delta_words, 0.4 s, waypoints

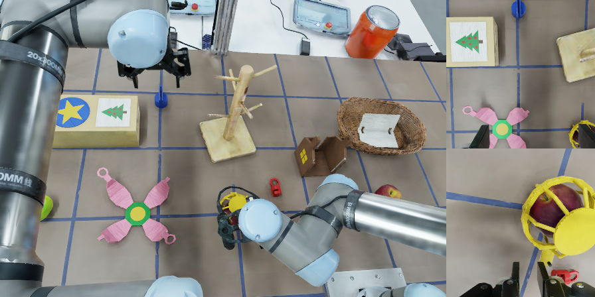R 214 838 267, 23 93 29, -31 -21 93, 21. L -71 568 489, 4 100 5, 99 -5 10, 88. Camera 954, 12 86 50, 99 -14 0

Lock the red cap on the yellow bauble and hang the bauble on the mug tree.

R right 51 up 13 away 14 tipnear 10 ccw 22 tipright 12 open 1 L right 0
